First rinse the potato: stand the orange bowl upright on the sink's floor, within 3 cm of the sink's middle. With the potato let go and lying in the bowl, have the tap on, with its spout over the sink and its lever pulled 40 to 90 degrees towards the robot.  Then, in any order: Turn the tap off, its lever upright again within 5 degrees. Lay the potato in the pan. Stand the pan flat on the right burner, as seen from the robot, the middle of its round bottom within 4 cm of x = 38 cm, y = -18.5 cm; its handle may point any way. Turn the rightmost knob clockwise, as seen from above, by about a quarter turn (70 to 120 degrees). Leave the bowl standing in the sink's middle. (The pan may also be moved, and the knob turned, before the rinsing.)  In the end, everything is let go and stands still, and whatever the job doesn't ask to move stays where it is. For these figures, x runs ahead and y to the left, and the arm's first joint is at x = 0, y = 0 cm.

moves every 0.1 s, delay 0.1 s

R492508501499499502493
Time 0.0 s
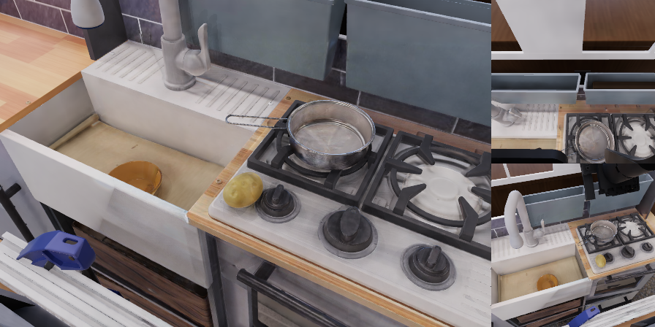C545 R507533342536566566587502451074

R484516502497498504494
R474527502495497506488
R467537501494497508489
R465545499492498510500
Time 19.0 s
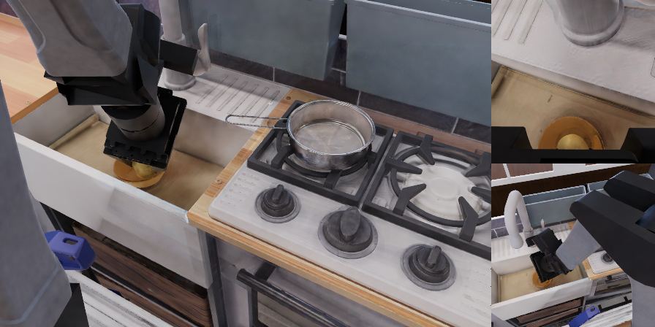C545 R458609359489581557596524484031

R498503499
hold
hold
R500499502
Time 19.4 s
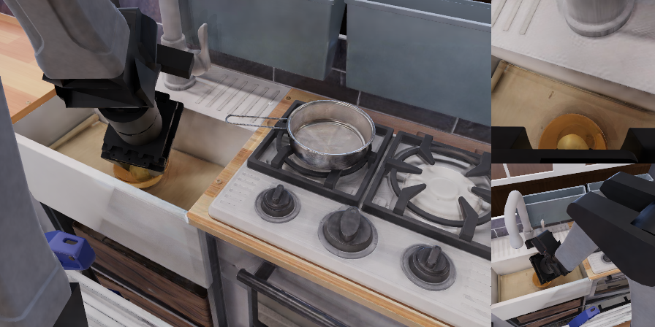C545 R458610358489582556596524485031

R500499502
R500499502
R501499502
R501498502
R501499502
R501499502
R501498503501500500517
R501498503501500500517
R501499502501500500517
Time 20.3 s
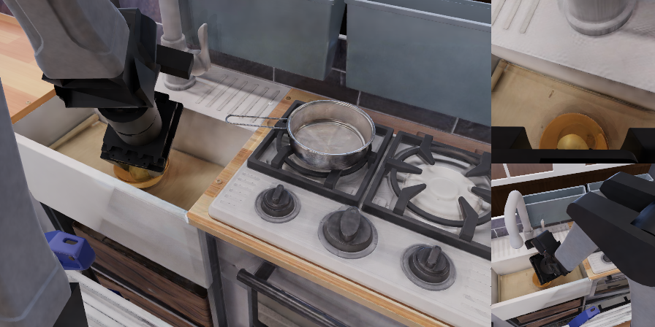C545 R458610358488582556596524485040

hold
hold
hold
R504480508504504502500
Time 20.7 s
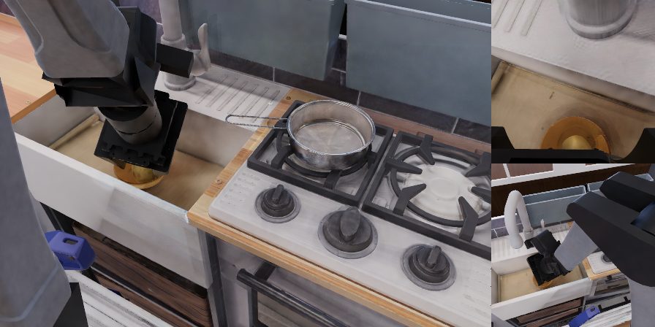C545 R458610358488582556596524485048

R508460516508508504500
R513438516511513507500
R518420518514518509500
R527426502515520505500
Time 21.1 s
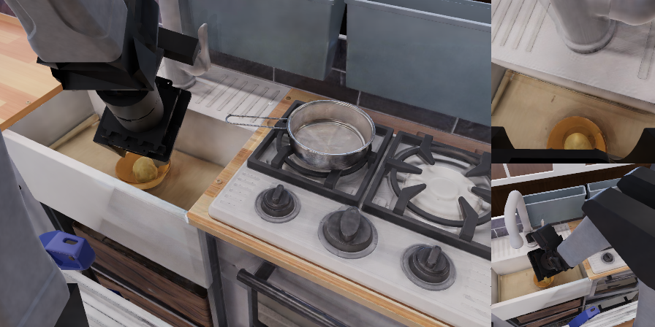C545 R460601359490580559594526479048

R533441486514520501500
R536455480512520496500
R537467479509519494500
R531465500508516490493
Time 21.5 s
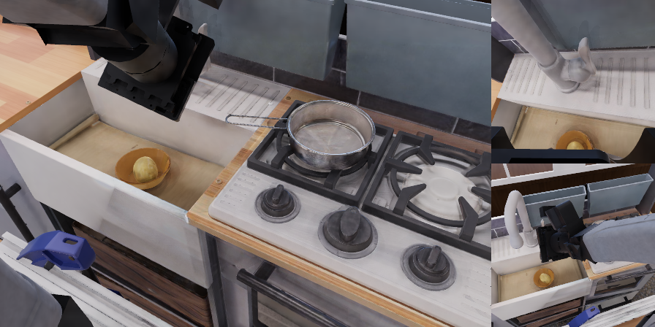C545 R469580359502569573589532468048

R528459516508513487493
R525455532508512485495
R525448544511510483500
R519472540507508487500
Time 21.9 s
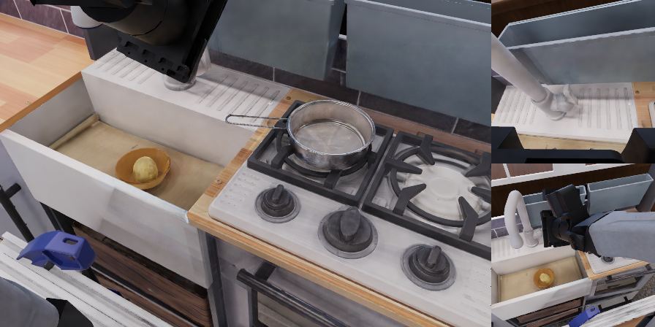C545 R477567365519560578588524460037

R516497529502506491500
R513511520500504495500
R509509516500502497500
R507502516502501498500
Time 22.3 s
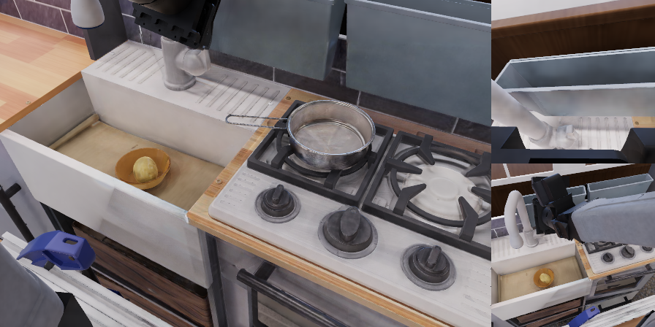C545 R481567375527557578588518457037

R506496514503501498500
R505497511502501498500
R505499509
R505500510
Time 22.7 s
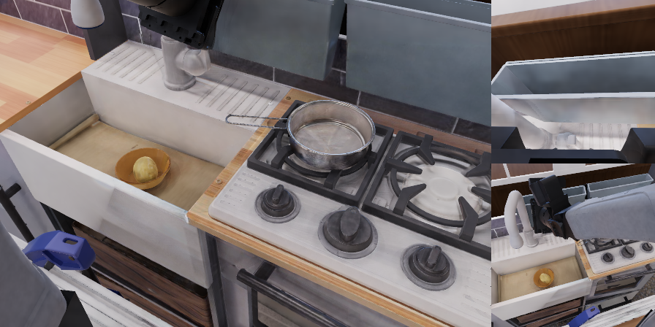C545 R482569378527556578589517457037

R505500510
R505500510
R505499508
R505497506
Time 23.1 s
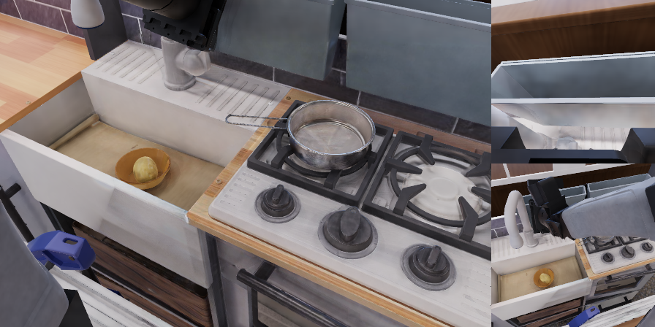C545 R482570380527556578589516457037

R505495504
R505494504502502500500
R505494504502502500500
R505494504502502500500
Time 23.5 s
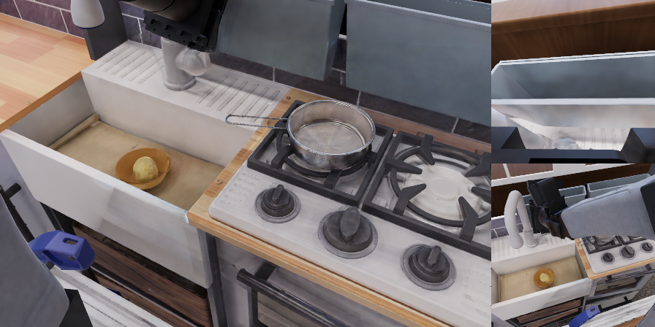C545 R482571381527556578589516457037

R504496503
R503498501
R502499500
hold
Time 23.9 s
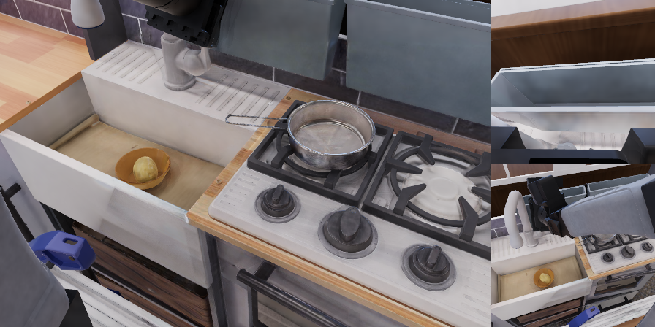C545 R483569382528555579589516457037

hold
hold
hold
R500500500501500500463
